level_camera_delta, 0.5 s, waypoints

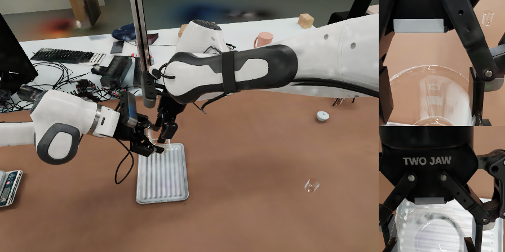R -92 565 496, -37 93 -9, -22 0 98, 64. L -91 599 494, 77 62 16, 21 0 -98, 88. Camera 810, 0 73 68, 100 0 0

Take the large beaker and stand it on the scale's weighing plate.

R500500500500500500460 L500500500500500500445
